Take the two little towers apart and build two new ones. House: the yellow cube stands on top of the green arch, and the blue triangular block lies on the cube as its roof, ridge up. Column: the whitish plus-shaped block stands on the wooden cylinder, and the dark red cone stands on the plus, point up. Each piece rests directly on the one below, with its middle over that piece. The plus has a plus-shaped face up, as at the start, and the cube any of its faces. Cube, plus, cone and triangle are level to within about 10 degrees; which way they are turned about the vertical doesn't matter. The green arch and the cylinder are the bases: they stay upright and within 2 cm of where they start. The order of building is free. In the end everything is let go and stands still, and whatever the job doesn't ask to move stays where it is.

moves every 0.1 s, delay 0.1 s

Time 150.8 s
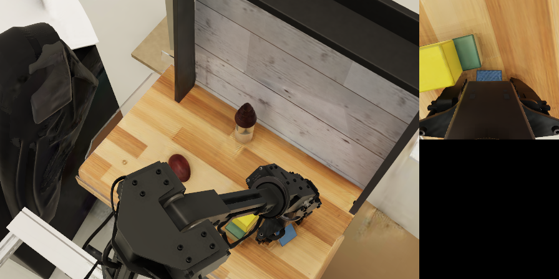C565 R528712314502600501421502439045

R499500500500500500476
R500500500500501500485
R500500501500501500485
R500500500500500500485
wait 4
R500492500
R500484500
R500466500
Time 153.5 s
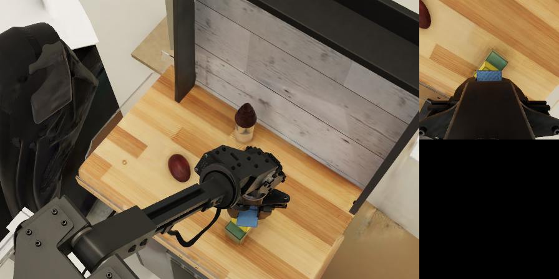C565 R514695315501600500400501506029

R498500501
R498500501
hold
hold
hold
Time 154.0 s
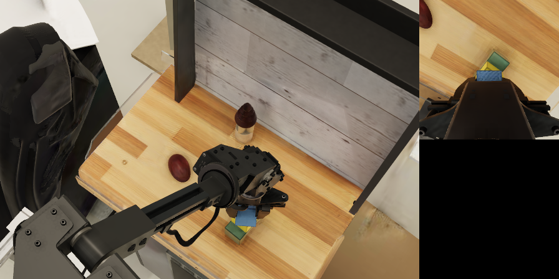C565 R514695315501600500400501505029

hold
R500503500
R500506501
R499507500
R499505500500499501523
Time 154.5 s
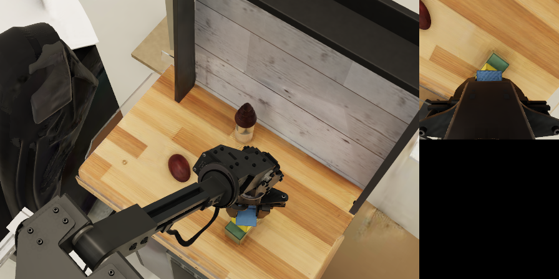C565 R514697315502600500400502505029

R500502500500500501523
R500501500500500500516
hold
hold
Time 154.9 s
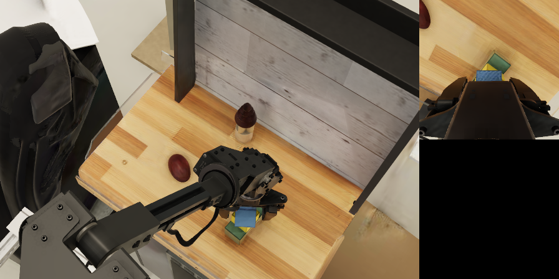C565 R513697315502600500400502505050

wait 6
R500491500
R500483500
R497465501
R495452502
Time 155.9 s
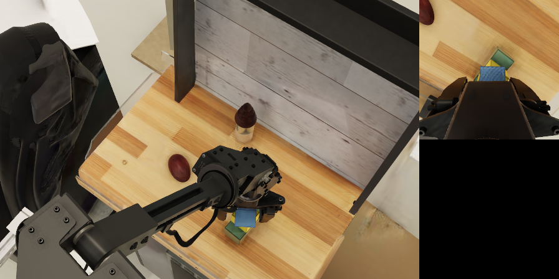C565 R512695314499600497400499505050

R486455511502500497500
R474467515502500497500
R464481517501498498500
R461490518501498498500
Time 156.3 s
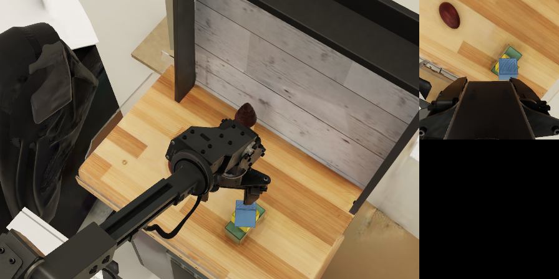C565 R506683316499600498400499507050

R469494514500496499500
R478496508500496500500
R489498502
R496498500
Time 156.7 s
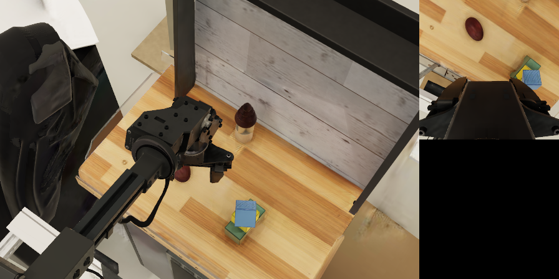C565 R495680323501600500400501505050

R499497499
R499497499
R498498499
R499498498
R499498499
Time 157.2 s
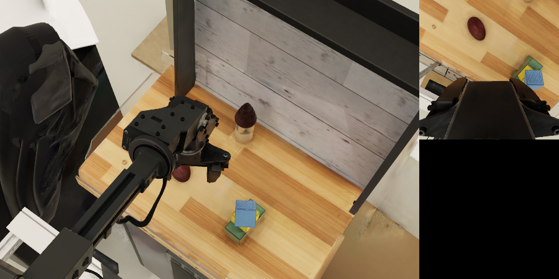C565 R494679323501600499400501505050

hold
hold
hold
hold
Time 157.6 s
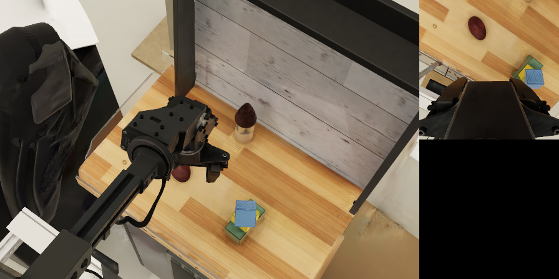C565 R494679322501600499400501505050

hold
hold
hold
hold
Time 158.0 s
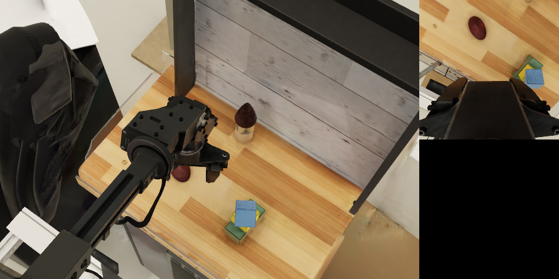C565 R494679322501600499400501505050

hold
hold
hold
hold
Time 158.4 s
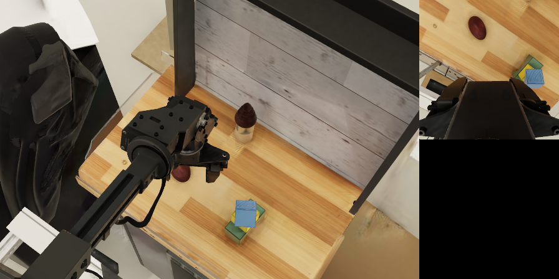C565 R494679322501600499400501505050

hold
hold
hold
hold
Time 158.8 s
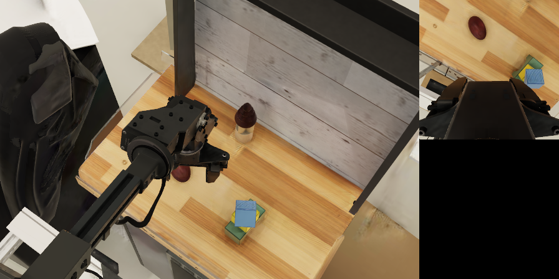C565 R494679322501600499400501505050

done
